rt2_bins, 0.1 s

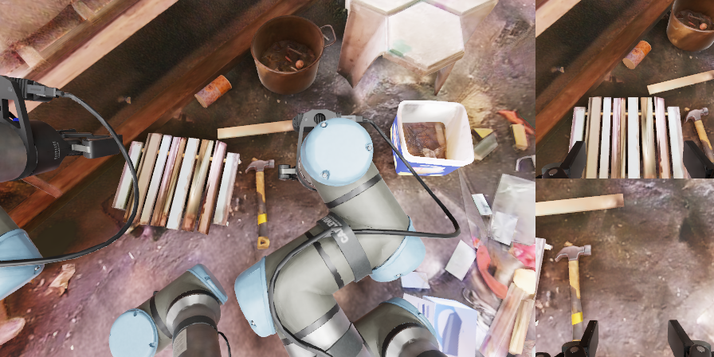R 396 -119 300, 22 2 -97, 12 -99 1, 66. L 379 284 440, 51 0 -86, -1 -100 -1, 88. Camera 210 -87 897, 27 10 -96, 14 -99 -7

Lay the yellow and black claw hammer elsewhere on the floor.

0 131 146 115 127 135 131 62 128 128 128 128 128 128 0
